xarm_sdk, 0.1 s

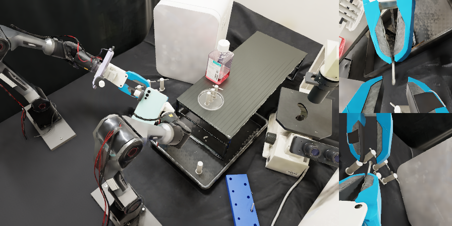R 332 -38 132, 42 82 -38, 71 -4 70, 2. L 327 10 137, 45 -76 -47, -68 5 -73, 30. Camera -108 -562 904, 44 44 -79, 71 -71 0
right.set_servo_cartesian([332.1, -37.6, 132.2, 118.4, -37.3, 134.8])
right.set_gripper_position(12)
left.set_servo_cartesian([327.3, 9.8, 136.5, -122.6, -29.7, -131.6])
left.set_gripper_position(180)

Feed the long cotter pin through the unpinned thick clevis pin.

right.set_servo_cartesian([332.1, -37.6, 132.2, 118.6, -37.3, 134.9])
right.set_gripper_position(0)
left.set_servo_cartesian([330.2, 7.2, 137.2, -121.9, -29.3, -131.9])
left.set_gripper_position(186)
